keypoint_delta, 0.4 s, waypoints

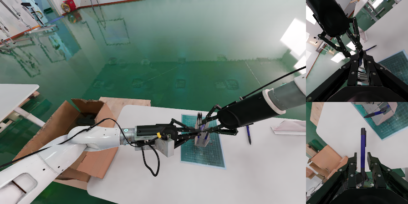R 156 460 239, -52 83 18, 45 45 -77, 24. L 120 439 207, 97 20 9, -9 74 -67, 9. Camera 707, -9 75 65, 99 12 0

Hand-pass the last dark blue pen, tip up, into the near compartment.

R537499504519510512531512509 L510496509498507505496525498
